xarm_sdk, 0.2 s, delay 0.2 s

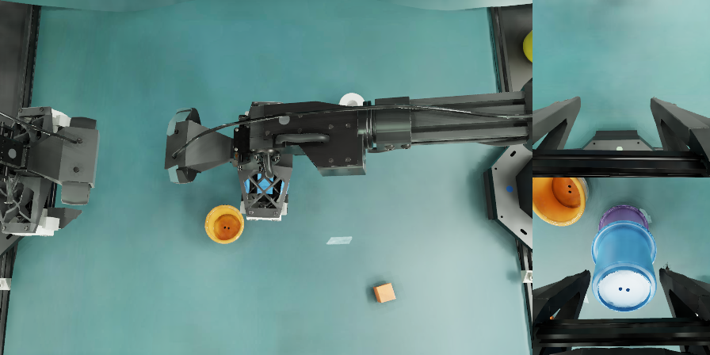R 15 0 124, 0 -1 -100, 100 -5 0, 65. L -7 255 168, -1 -25 -97, -100 3 0, 65. Camera -133 4 790, 21 -1 -98, -1 -100 0
right.set_servo_cartesian([15.4, 0.1, 123.7, 179.9, 0.4, 87.1])
right.set_gripper_position(833)
left.set_servo_cartesian([-6.6, 255.2, 168.2, -180.0, -14.2, -91.8])
left.set_gripper_position(842)

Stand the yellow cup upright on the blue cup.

right.set_servo_cartesian([15.3, 0.4, 159.3, 179.8, 0.1, 87.1])
right.set_gripper_position(850)
left.set_servo_cartesian([-6.4, 255.4, 168.1, -179.9, -14.2, -91.8])
left.set_gripper_position(850)
